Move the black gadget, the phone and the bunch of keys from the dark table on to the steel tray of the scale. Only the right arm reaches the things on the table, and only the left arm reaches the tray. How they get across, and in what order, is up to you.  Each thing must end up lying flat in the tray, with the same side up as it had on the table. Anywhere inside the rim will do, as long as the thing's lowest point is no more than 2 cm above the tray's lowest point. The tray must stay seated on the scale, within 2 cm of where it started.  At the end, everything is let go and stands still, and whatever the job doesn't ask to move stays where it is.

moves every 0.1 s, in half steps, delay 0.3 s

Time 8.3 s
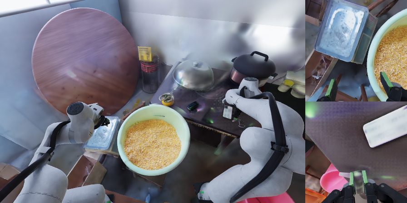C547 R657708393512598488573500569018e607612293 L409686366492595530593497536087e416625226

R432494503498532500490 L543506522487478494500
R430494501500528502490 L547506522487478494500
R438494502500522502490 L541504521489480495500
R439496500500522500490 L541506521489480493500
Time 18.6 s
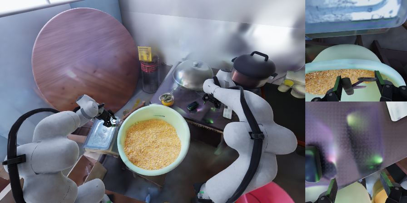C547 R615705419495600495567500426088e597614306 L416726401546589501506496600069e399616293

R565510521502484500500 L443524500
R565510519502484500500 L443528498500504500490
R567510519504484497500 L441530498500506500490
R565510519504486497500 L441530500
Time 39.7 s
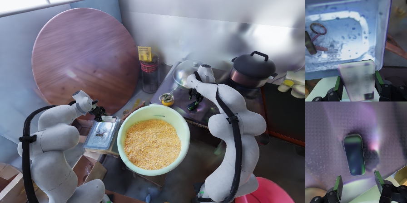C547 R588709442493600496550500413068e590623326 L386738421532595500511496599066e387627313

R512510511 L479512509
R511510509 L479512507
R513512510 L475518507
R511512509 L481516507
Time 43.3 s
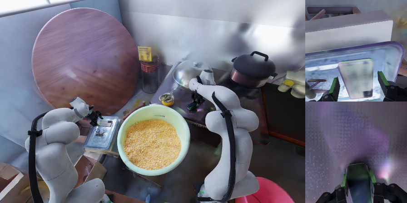C547 R597725448492600495552500414045e592630335 L370759425533594501513495599079e379639323

R463428477 L534418485
R454446472 L546426482498498502488
R458468473500502498490 L544444482498496500488
R473488479 L534466485500498500490
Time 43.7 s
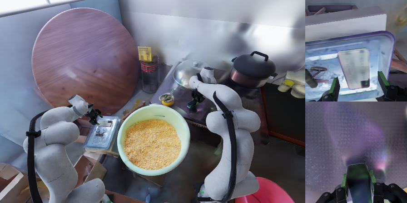C547 R594717447492600495551500414045e591628333 L373750425533594501513495599079e381635320

R463484477500506500490 L536464485
R454480470500508500490 L544456480500496500500
R464486475 L534470485
R467488476502506498490 L530474486
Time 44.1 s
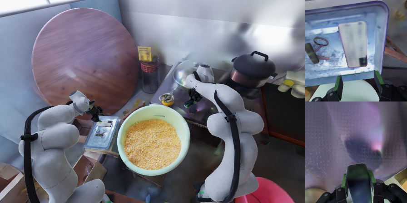C547 R585710443492600495550500413045e589624327 L381738422532595501512495599067e386628314

R460490473500510500490 L538474485498496498500
R440486462500510500490 L554458479
R438484462500510500490 L553456477498496500500
R447490465502510500490 L549466477
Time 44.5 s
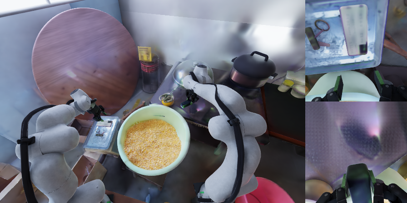C547 R577707438492600496545500411045e588621322 L389731419533594501509496599067e390624309

R447494465502510500490 L550470479498496500500
R442494461500510498490 L554466479
R442492461500512498490 L553466477500496500500
R445492467500510500490 L553470477500494500500
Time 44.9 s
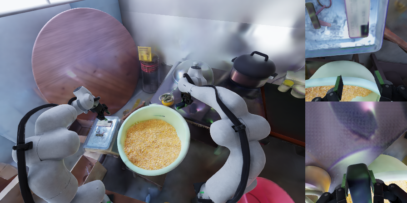C547 R563705430491600496538500408045e587618316 L400723415533594501507497600067e395620302

R447494465502510500490 L551472477
R445496463502510500490 L554470479498496500500
R443498463502510500490 L554472479
R445498465500510500490 L553474477498496500500
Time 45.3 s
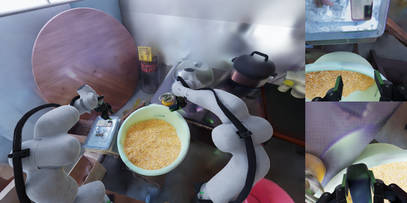C547 R551704423492600497531500405045e586616311 L412716411533594501504497600067e400617296

R447498467500510500490 L555474476
R445496467500510500490 L555474476500496500500
R443496465502510500490 L555476476500494500500
R445498467502510500490 L553478477
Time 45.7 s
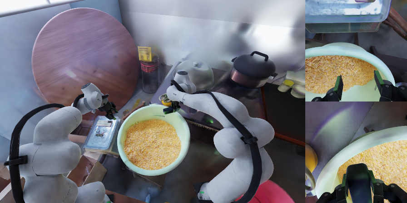C547 R538704416491600498524500403045e585615306 L424709407533594501501498600067e403615290

R443500467500510500490 L557478476498496500500
R443498467500512498490 L556478480
R441498470500512498490 L556480478498496500500
R440498472502510500490 L558480478
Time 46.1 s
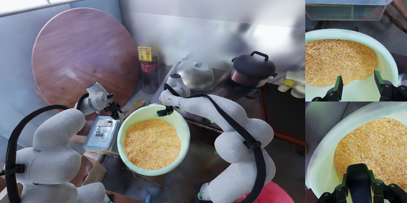C547 R525704408491600499517500401045e583614304 L436704402533594502498499600067e407613284

R440500476500508500490 L560482478500496500500
R440502478500506500490 L560486480
R439500480 L558488484
R443498481 L555490487
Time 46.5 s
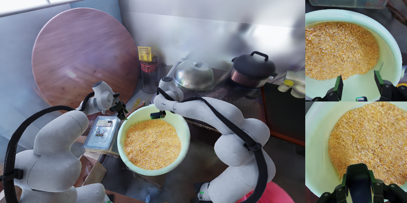C547 R512704402491600499509500400045e581614303 L449699398533594502496500600067e409613280

R466498490 L533494493
R473500496 L526496497
R471498498 L526498497
R467498494 L530498496
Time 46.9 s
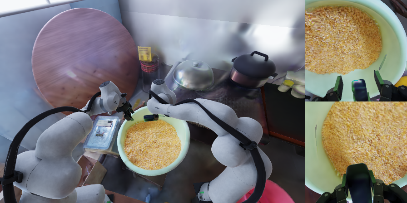C547 R500704397491600499507500400045e578615304 L461697395534594502495500600067e411613278

R475498495 L522500499
R486498498 L514500502
R486498498 L516500502
R488498500 L512502500
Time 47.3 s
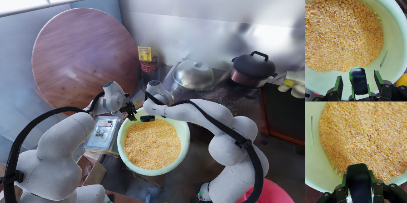C547 R494704396491600500507500400045e576616306 L466696393534594502495500600067e411613278

R488498502 L508502501
R488498500 L510502503
R486498498 L512502502
R488498500 L512502502
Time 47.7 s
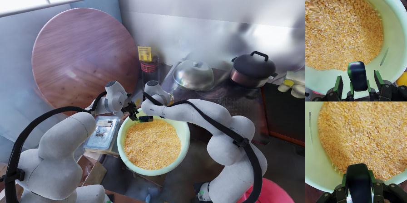C547 R491704395491600500507500400045e574617306 L469695393534594502495500600067e412613279

R496498503 L504502503
hold
hold
hold
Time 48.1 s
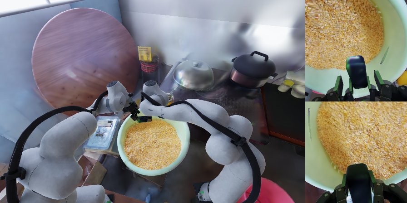C547 R488704395491600499507500400045e573617307 L471695393534594502495500600067e412613279

hold
hold
hold
L504512497500498500500
L505522495500496498500
